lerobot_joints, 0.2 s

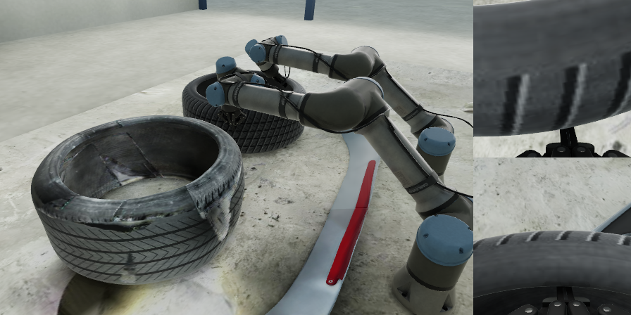R joints -96 -144 -33 -117 52 130, 705 -644 205, -40 -58 -71, -80 60 -4, 0. L joints -105 -141 -44 -79 74 67, 765 -149 161, 3 -32 -95, -99 -10 0, 0. Camera 201 1022 788, 37 -78 -51, -90 -43 0
{"right_j1.pos": -95.7, "right_j2.pos": -143.6, "right_j3.pos": -33.3, "right_j4.pos": -116.9, "right_j5.pos": 52.3, "right_j6.pos": 129.8, "right_grip.pos": 0, "left_j1.pos": -105.2, "left_j2.pos": -140.7, "left_j3.pos": -43.7, "left_j4.pos": -78.5, "left_j5.pos": 74.3, "left_j6.pos": 67.5, "left_grip.pos": 1}

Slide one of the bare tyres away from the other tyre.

{"right_j1.pos": -95.8, "right_j2.pos": -143.6, "right_j3.pos": -32.4, "right_j4.pos": -117.0, "right_j5.pos": 51.6, "right_j6.pos": 129.7, "right_grip.pos": 0, "left_j1.pos": -105.6, "left_j2.pos": -140.4, "left_j3.pos": -44.0, "left_j4.pos": -78.3, "left_j5.pos": 73.9, "left_j6.pos": 67.4, "left_grip.pos": 0}
